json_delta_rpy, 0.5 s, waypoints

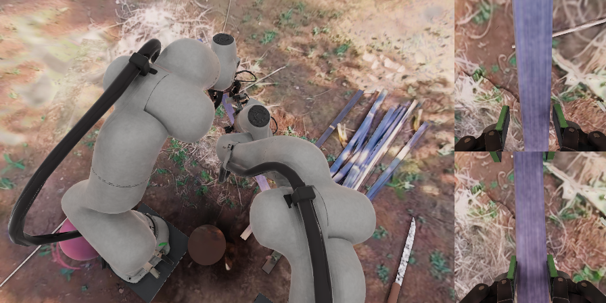R 551 250 133, 23 35 -91, 83 -56 0, 38. L 625 369 144, 0 0 -100, 83 -56 0, 57. Camera 95 -16 1087, 33 23 -92, 57 -82 0

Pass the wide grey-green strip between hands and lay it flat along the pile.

{"right": {"position": {"x": -1.8, "y": -5.9, "z": 3.1}, "rotation": {"roll": 0.1, "pitch": -0.5, "yaw": -1.3}, "grip": 0.00}, "left": {"position": {"x": -21.3, "y": 39.4, "z": 55.9}, "rotation": {"roll": 0.4, "pitch": 0.0, "yaw": -5.7}, "grip": 0.56}}
